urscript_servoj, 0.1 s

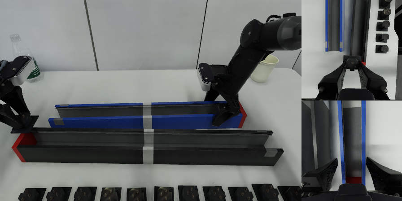R joints 8 128 -95 18 63 -91, 424 -180 44, -4 28 -96, 100 1 -4, 82. L joints 9 105 -73 -19 66 107, 343 293 103, 0 -30 -95, -100 -1 0, 32. Camera 8 -5 435, 76 -1 -65, -1 -100 0
servoj([0.1339, 2.2273, -1.6640, 0.3148, 1.1068, -1.5809]) # right
rq_move(46) # right
servoj([0.1503, 1.8268, -1.2792, -0.3277, 1.1521, 1.8684]) # left
rq_move(174) # left

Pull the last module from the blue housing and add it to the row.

servoj([0.1067, 2.0595, -1.6180, 0.2655, 1.1826, -1.5820]) # right
rq_move(45) # right
servoj([0.1847, 1.5474, -0.9095, -0.3003, 1.0475, 1.9177]) # left
rq_move(201) # left
